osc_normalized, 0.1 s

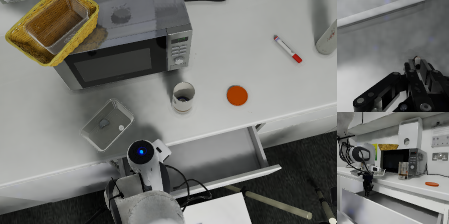R 306 25 -108, -3 0 -100, 25 97 -1, 14. Camera 140 -8 1050, 31 -7 -95, -22 -97 0

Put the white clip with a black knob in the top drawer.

[0.001, 0.000, -0.031, 0.000, 0.000, 0.000, 1.00]
